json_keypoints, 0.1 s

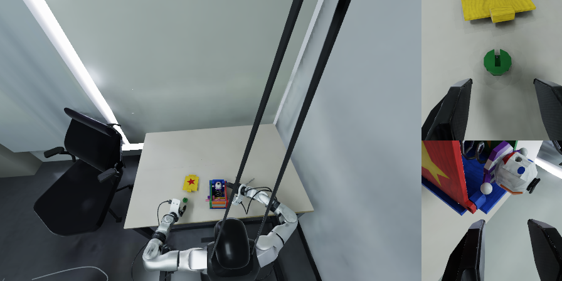R 360 -53 160, 59 65 -48, -4 62 79, 30. L 305 237 63, 74 -30 -60, -37 -93 1, 48. Camera -77 75 1094, 65 -4 -76, -9 -100 -2
{"right": {"points": [289.2, -131.0, 217.7, 361.4, -68.6, 140.8, 359.5, -38.0, 179.9]}, "left": {"points": [216.0, 273.6, 134.9, 292.2, 205.6, 63.3, 317.4, 268.6, 62.5]}}

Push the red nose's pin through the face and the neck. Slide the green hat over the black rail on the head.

{"right": {"points": [296.0, -152.1, 205.0, 368.5, -78.5, 139.3, 375.2, -61.0, 184.7]}, "left": {"points": [216.3, 276.5, 133.7, 292.7, 210.3, 61.0, 316.9, 272.3, 60.5]}}
